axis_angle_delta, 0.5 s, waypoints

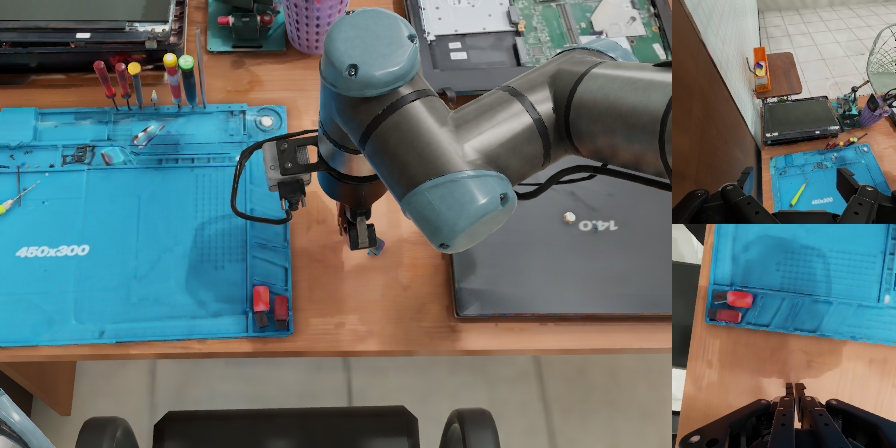R 367 -34 32, 0 0 -100, 99 13 0, 6. L 378 413 459, 55 -4 -83, -12 -99 -3, 88. Camera -11 22 835, 42 -5 -90, -3 -100 4

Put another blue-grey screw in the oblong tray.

right position: 4.7 17.4 1.5; rotation: -0.06 -0.17 0.98 32.3; gripper: 0.0
